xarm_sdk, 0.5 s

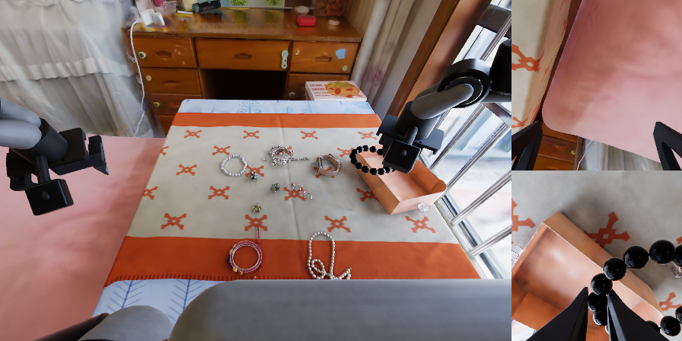R 409 -230 91, -1 -1 -100, 58 81 -1, 15. L 362 400 106, 23 10 -97, -43 90 -1, 89. Base. Camera 65 61 438, 69 -1 -73, -1 -100 0
right.set_servo_cartesian([408.7, -230.3, 90.8, -179.2, 0.2, 144.5])
right.set_gripper_position(140)
left.set_servo_cartesian([361.5, 399.7, 105.7, -179.5, 14.4, -154.4])
left.set_gripper_position(842)
base.move(0.0, 0.0, 0.0)

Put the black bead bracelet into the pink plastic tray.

right.set_servo_cartesian([436.6, -291.8, 88.1, -179.4, 0.1, 134.9])
right.set_gripper_position(88)
left.set_servo_cartesian([361.3, 399.5, 105.9, -179.4, 14.5, -154.4])
base.move(-0.3, 0.2, 0.0)
